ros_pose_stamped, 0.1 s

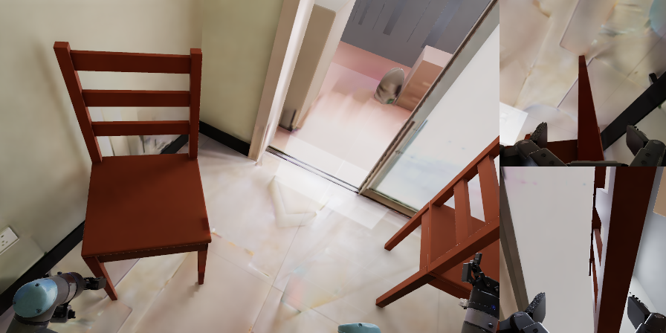R 353 -911 687, 81 -44 38, 48 88 -1, 87. L 379 353 409, 47 -2 -88, 1 100 -2, 87. Camera -10 8 1447, 66 -15 -74, -5 -99 16
right_pose: {position: {x: 0.3530, y: -0.9115, z: 0.6874}, orientation: {x: 0.134, y: 0.538, z: -0.210, w: 0.805}}
right_gripper: {position: 0.0871}
left_pose: {position: {x: 0.3786, y: 0.3535, z: 0.4092}, orientation: {x: 0.003, y: 0.970, z: -0.011, w: 0.244}}
left_gripper: {position: 0.0875}

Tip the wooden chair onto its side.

right_pose: {position: {x: 0.3813, y: -0.8883, z: 0.7103}, orientation: {x: 0.122, y: 0.489, z: -0.207, w: 0.838}}
right_gripper: {position: 0.0876}
left_gripper: {position: 0.0876}
